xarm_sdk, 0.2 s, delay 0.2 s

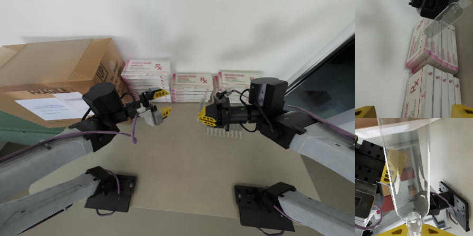R 239 -48 222, 5 96 -27, -14 -27 -95, 7. L 283 76 243, 45 -88 -14, -53 -14 -83, 51. Camera 51 9 555, 47 7 -88, 8 -100 -4
right.set_servo_cartesian([239.2, -47.7, 221.8, -106.1, 6.9, -4.7])
right.set_gripper_position(63)
left.set_servo_cartesian([282.5, 76.1, 243.0, -99.4, -32.2, -147.9])
left.set_gripper_position(458)

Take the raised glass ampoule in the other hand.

right.set_servo_cartesian([237.0, -39.6, 286.8, -90.5, 0.9, -3.6])
right.set_gripper_position(10)
left.set_servo_cartesian([279.6, 6.6, 282.0, -90.7, -2.3, -176.6])
left.set_gripper_position(448)
